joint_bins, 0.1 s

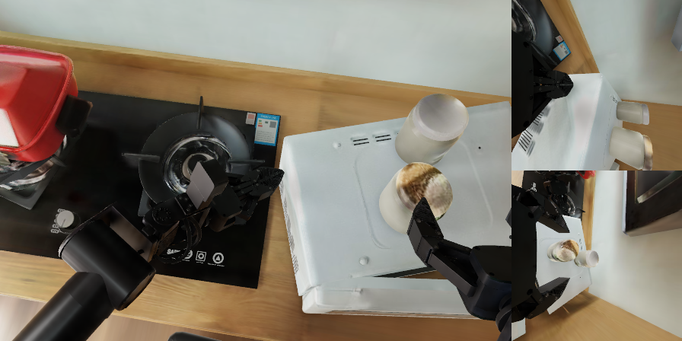R joints 7 -50 -25 -155 -124 60 -73, 371 -221 385, 79 14 -60, 16 -99 -1, 103. L joints 8 21 -21 -116 8 27 -18, 444 19 138, 66 -63 -41, -69 -73 1, 0. Camera 158 -10 890, 36 8 -93, 23 -97 0

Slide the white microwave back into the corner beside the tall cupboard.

128 128 128 128 128 128 128 255 126 127 127 130 128 127 128 0
